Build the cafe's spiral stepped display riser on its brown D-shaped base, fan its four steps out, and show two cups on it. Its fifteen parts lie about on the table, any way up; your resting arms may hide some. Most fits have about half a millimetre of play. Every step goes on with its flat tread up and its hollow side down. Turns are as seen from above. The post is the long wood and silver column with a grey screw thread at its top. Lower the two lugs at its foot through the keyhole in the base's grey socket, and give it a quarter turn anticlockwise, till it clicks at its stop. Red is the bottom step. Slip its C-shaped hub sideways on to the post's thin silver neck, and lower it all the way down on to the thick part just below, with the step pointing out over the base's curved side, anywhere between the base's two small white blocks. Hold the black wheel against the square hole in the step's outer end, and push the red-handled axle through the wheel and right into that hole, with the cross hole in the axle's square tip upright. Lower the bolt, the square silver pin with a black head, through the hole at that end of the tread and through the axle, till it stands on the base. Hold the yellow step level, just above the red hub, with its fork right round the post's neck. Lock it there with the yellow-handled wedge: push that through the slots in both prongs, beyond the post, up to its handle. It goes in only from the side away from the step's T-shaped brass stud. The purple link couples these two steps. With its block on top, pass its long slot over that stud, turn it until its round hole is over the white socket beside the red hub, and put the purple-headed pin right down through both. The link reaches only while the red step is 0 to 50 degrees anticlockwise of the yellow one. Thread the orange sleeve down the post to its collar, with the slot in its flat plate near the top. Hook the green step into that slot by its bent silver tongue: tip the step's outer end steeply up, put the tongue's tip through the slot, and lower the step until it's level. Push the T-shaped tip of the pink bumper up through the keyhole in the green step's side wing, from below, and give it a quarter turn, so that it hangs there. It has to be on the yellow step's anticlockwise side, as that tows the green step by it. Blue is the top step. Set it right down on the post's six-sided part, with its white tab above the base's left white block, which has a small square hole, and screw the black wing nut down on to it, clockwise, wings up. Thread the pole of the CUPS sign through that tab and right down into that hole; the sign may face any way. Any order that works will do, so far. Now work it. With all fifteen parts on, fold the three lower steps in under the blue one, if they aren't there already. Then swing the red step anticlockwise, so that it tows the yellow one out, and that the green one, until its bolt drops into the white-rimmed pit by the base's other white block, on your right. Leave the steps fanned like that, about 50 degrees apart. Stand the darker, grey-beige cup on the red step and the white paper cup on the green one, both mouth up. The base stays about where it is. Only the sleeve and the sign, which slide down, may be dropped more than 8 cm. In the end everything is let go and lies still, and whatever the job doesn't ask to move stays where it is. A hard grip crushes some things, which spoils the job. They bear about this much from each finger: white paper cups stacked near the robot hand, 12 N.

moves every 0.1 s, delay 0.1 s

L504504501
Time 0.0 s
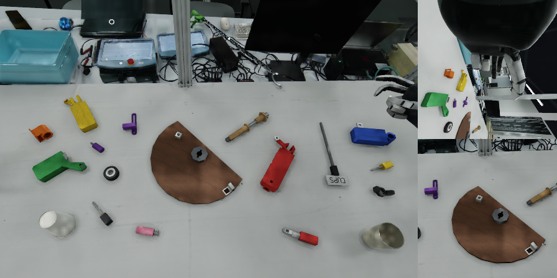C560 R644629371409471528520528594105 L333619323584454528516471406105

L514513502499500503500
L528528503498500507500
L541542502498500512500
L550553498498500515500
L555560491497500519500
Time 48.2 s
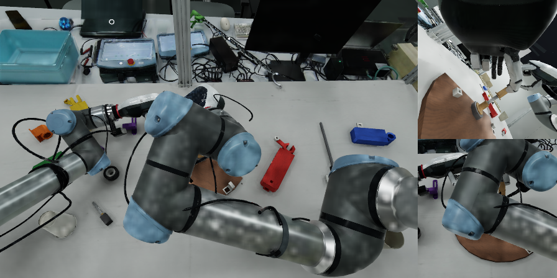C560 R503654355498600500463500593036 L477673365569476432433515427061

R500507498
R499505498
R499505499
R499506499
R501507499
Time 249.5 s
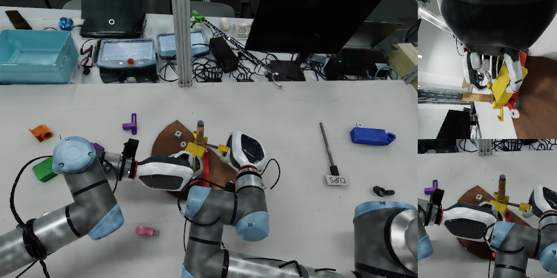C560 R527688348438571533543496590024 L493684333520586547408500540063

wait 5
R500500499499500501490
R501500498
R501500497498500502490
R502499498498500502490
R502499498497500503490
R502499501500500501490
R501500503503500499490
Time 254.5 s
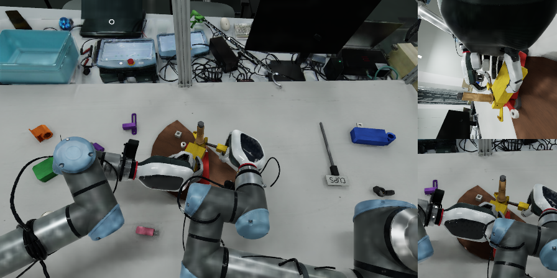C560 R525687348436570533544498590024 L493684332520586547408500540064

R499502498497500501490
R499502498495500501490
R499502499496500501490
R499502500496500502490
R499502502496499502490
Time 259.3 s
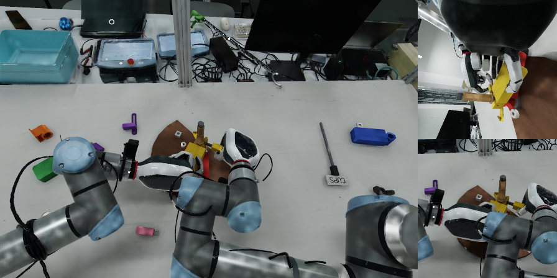C560 R521688349436571530545503589024 L493684332520586547408500540064

L500501500500500500516
L499502500500499501506
hold
hold
hold
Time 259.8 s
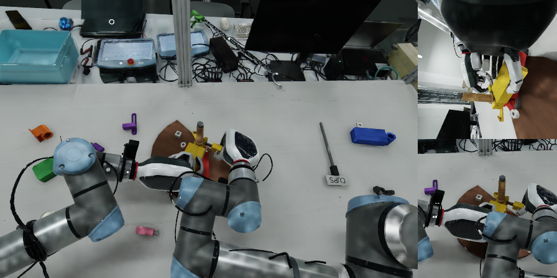C560 R521688349436571530545503589024 L493684332520586547408500539067

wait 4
R500500500
R499501500
R498501501
R497501501
R497500501
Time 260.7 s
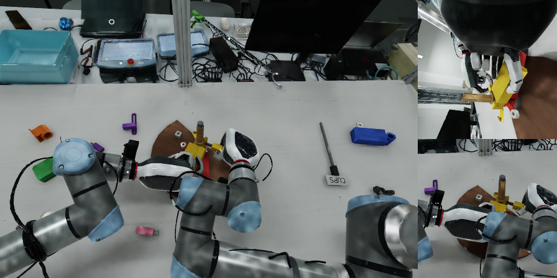C560 R521688349436570530545503589024 L493684332520586547408500539067

R500500500
hold
hold
hold
hold
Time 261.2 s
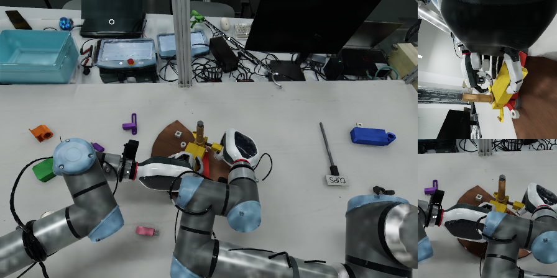C560 R521688349436571530545503589023 L493684332520586547408500539068

hold
hold
R498500500
R497500501
R497500501
R500500500
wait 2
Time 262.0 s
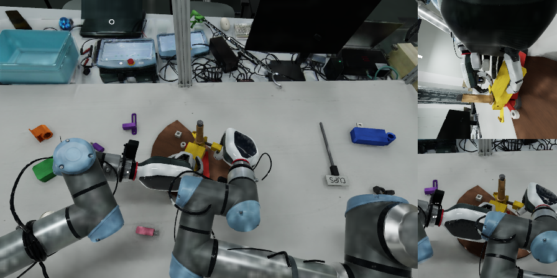C560 R521688350436571530545503589023 L493684332520586547408500539068

hold
hold
R499500500501500499490
hold
R498500501
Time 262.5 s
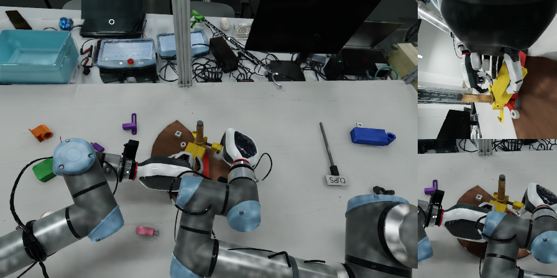C560 R521688350436571530545503589023 L493684332520586547408500539068

R496500500
R496500501
R500500500
hold
hold
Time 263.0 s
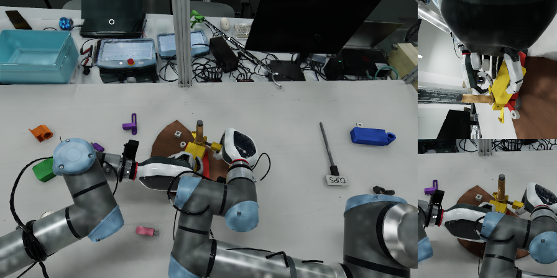C560 R521688350437571530545502589023 L493684332520586547408500539068

hold
hold
L500500500500500500496
hold
hold
hold
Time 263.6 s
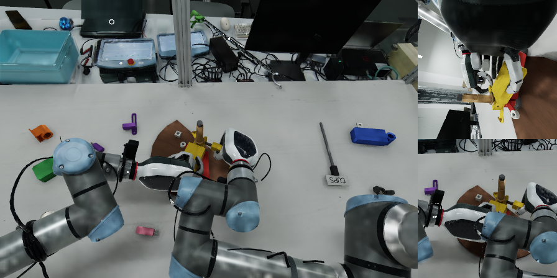C560 R521688350436571530545502589023 L493684332520586547408500539068

hold
L499499500500500500512
L499498499500500500512
L499486499500500500507
L500476500500500500505
L500467501500500500505
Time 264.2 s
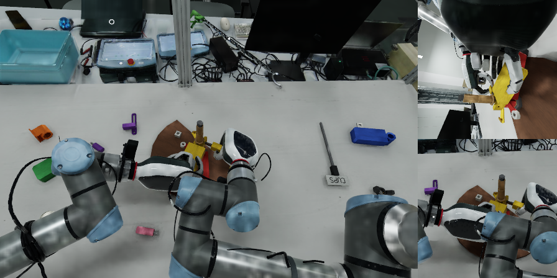C560 R521688350436571530545502589023 L493681332520586547408500539071

L500467501500500500505
L500466501
L500466501
L501477501
L501489501
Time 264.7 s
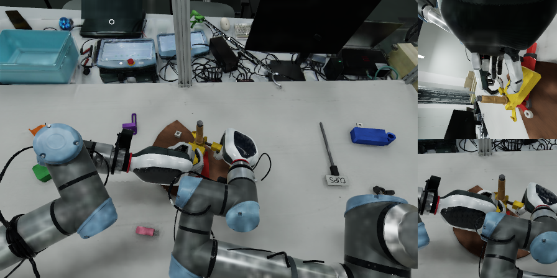C560 R521688350436571530545502589023 L492667332520586547408500539071

hold
hold
R500500500500500500514
R500500500500500500510
R500500500500500500509
hold
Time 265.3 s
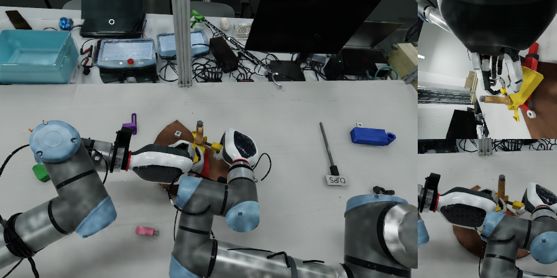C560 R521688350436571530545502589024 L493666332520586547408500539072

hold
hold
R501498499500500500514
R502497499500500500514
R509490496500500499509
R514485493500500499505
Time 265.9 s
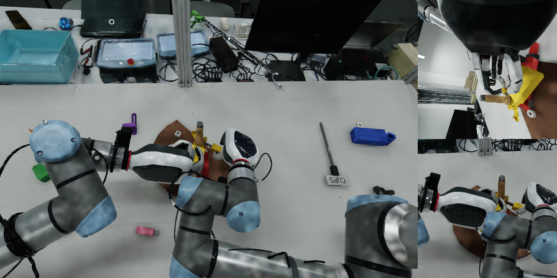C560 R521687350436571530545502589032 L493666332520586547408500539072

R519480491
R518481491
R518481491
R518481491
R512488494
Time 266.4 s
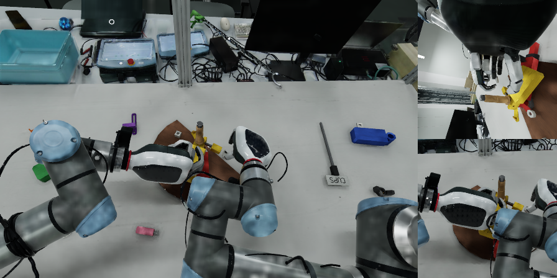C560 R529679346437571530545502589033 L493666332520586547408500539072

R505495497
hold
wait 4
R499502500494502505500
R499504500489504511500
R499505501484506515500
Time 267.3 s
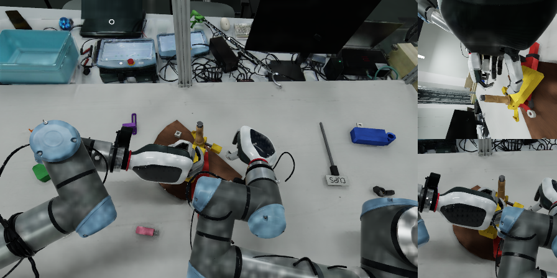C560 R531677345435570529546506589033 L493666332520586547408500539072

R499505501484506515500
R500506502484506514500
R498504502485506515500
R499505502485506515500
R500505501484506515500
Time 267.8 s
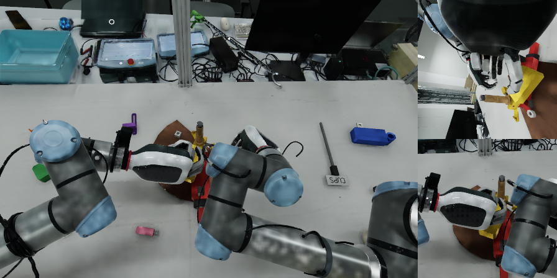C560 R530680345422560519548538579033 L493666332520586547408500539072

R501505501484506514505
R501506501484506514505
R501506502485506514500
R501506502484506514500
R501506502484506514500
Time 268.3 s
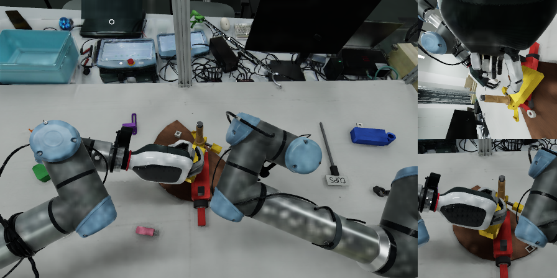C560 R529683345412545514543566562033 L493666332520586547408500539072

R501506502484506514500
R501506501485506514500
R501506501484506514500
R501506501484506514500
R501506502484506514500
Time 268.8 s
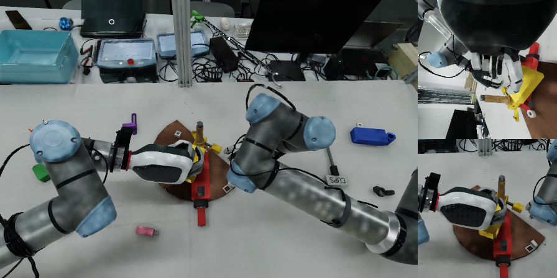C560 R528685345405527513530587539033 L493666332520586547408500539072

R501506502485506514500
R502506502484507514500
R502506501484507515500
R502506501484506515500
R498505502488504511500
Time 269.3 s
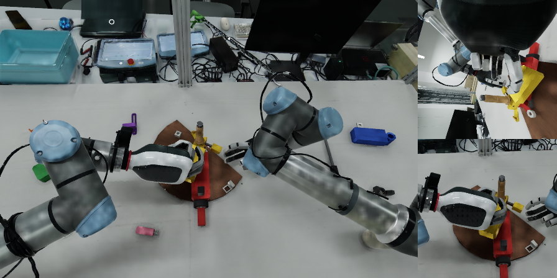C560 R528688345402509518511598513033 L493666332520586547408500539072

R496503503492503507500
R494502503495502504500
R493500503495502505500
R494501502495502504500
R494499503497501503500
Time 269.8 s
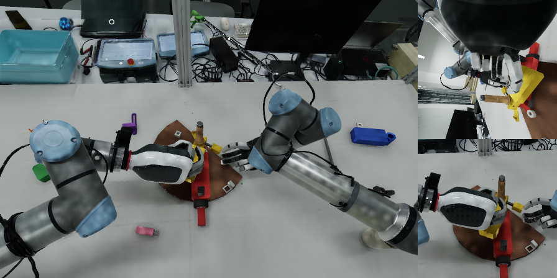C560 R525690346402501522501600501034 L493666332520586547408500539072

R495499503
R495499502
R495498502
R496499502
R495499502
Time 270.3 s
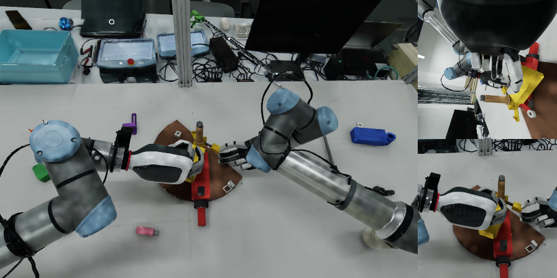C560 R523690346402500522499600499034 L493666332520586547408500539072

R495499501
R494498501
R495498500
R494498501
R495498501
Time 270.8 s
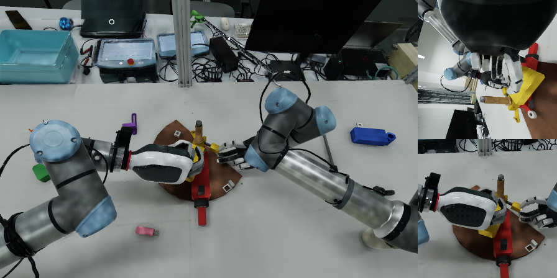C560 R522690347403500522499600499034 L493666332520586547408500539072

R494498501
R495498501
R494498501
R494498501
R494498501
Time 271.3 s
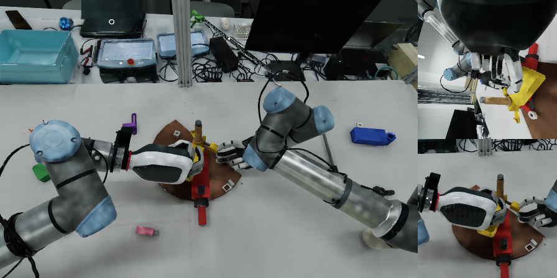C560 R521690347403500522500600499034 L493666332520586547408500539072

R495498501
R495498500
R496498500
R497498500
R497497500
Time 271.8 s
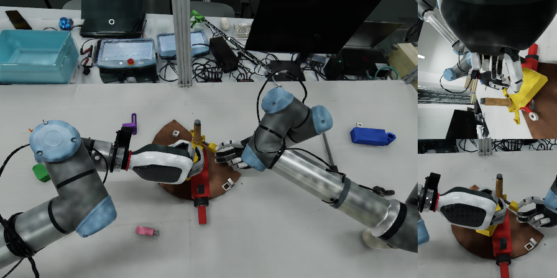C560 R520690347403500522500600499034 L493666332520586547408500539072

R497497500
R497498500
R497498500
R497498500
R497497501
R497497501501500500463
R497498501501500500463
R498498500500500500488
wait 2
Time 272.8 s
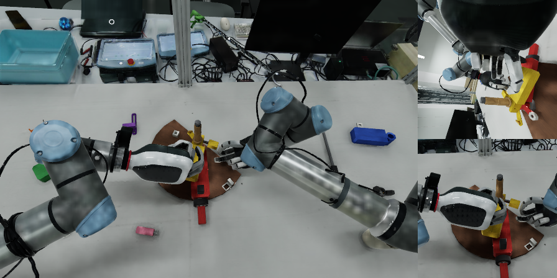C560 R519690347403500522500600499000 L493666332520586547408500539072

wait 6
R500500500500501501500
R499500500
R498500500
R497502499
R496501500
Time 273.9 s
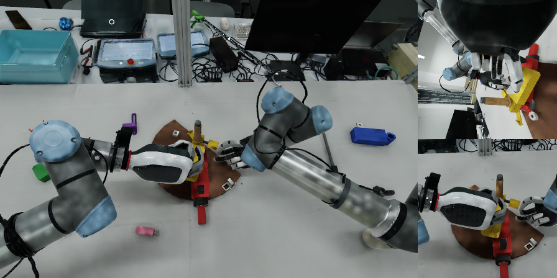C560 R519689348403499523499600499000 L493666332520586547408500539072

R496501500
R496501500
R496501500
R497501499
R497500499
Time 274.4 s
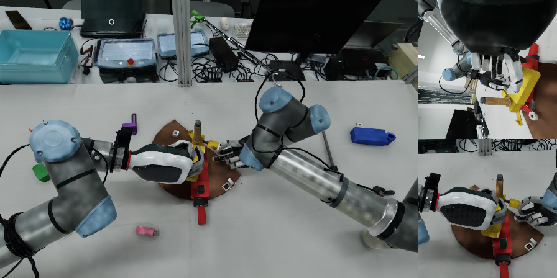C560 R518689348403499523499600499000 L493666332520586547408500539072

R497500499
R496500500
R496501500
R496501500
R496501500
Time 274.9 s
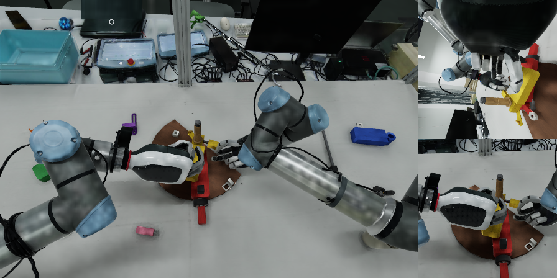C560 R517689348403499523499600499000 L493666332520586547408500539073

R496501500
R497501500
R497500500
R496500500
R496500500
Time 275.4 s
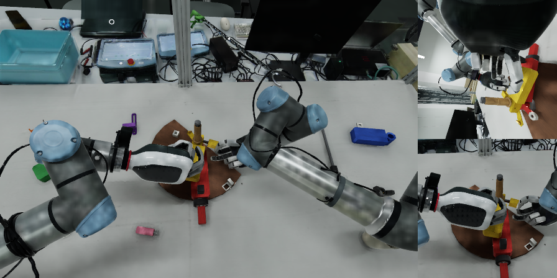C560 R516689349403499523499600499000 L493666332520586547408500539073

R496501500
R496501500
R495501500
R496500500
R497500500
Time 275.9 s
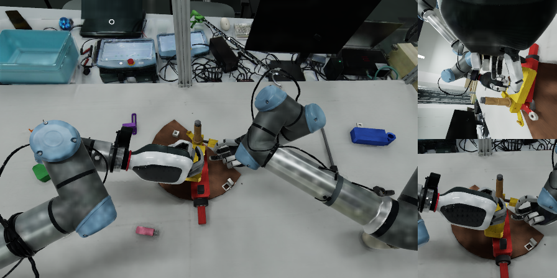C560 R515689349403499523499600499000 L493666332520586547408500539073

R497500500
R496501500
R496500501
R496501500
R496500500
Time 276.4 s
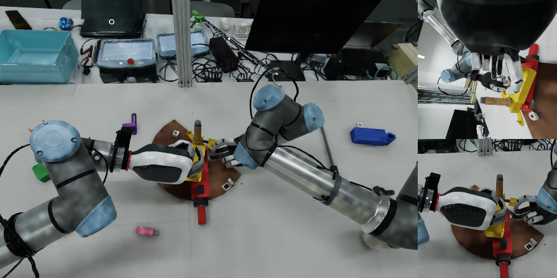C560 R514689350403499523499600499000 L493666332520586547408500539073

R496500500
R496500500
R497501500
R498501500
R498501499
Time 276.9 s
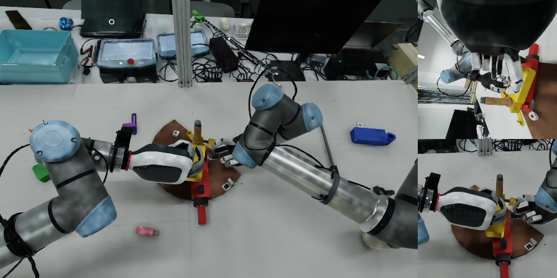C560 R513689350403499523499600499000 L493666332520586547408500539073

R498500499
R498500499
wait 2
R499500500500500500527
R500500500500500500527
R500500500500500500519
R501501500500500500506
hold
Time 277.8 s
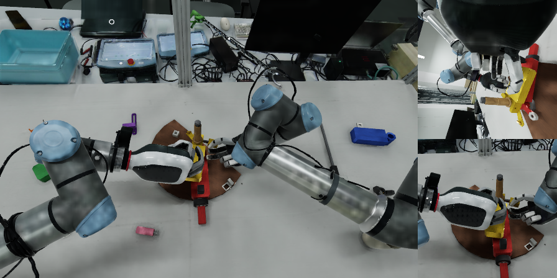C560 R513689350403499523499600499020 L493666332520586547408500539073

hold
hold
R503501499500500500516
R504501499500500500516
R509500498500500500510
R512500497
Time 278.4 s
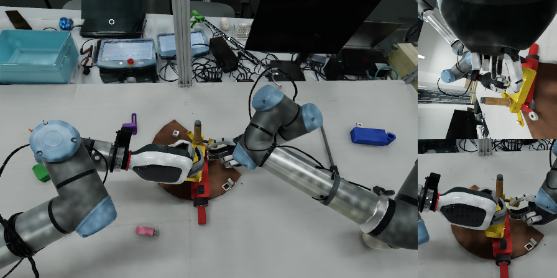C560 R513690349403499523499600499031 L493666332520586547408500539073

R515499497
R514499499
R513498499
R512499499
R511498499
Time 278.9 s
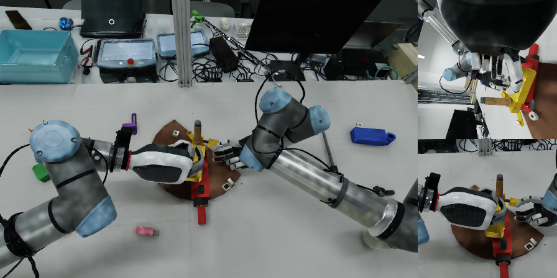C560 R519690348403499523499600499032 L493666332520586547408500539073

R510499500
R509498500
R509499500
R507498500
R506499500
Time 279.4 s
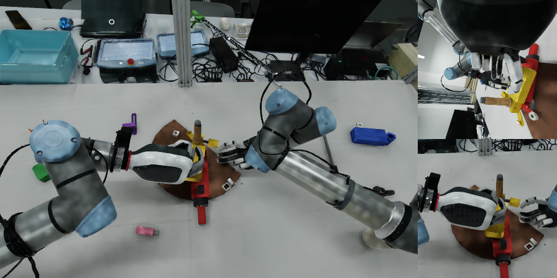C560 R523690347403499523499600499032 L493666332520586547408500539073

R505498501
R506498501
R505498501
R505499500
R504499500
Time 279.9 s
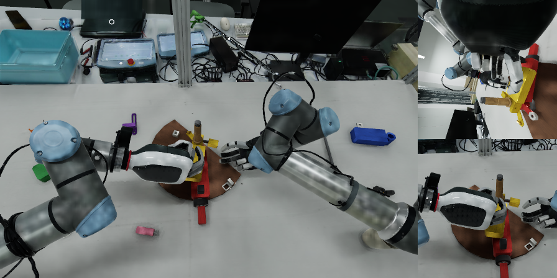C560 R525690347403499523499600499032 L493666332520586547408500539073

R504498500
R504498501
R504498501
R504499501
R504499501
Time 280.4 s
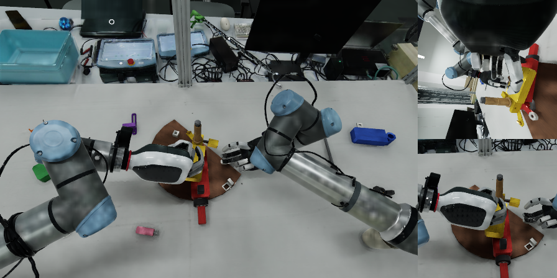C560 R526690346403499523499600499032 L493666332520586547408500539073

R504498501
R504498501
R503498501
R504499501
R504498501
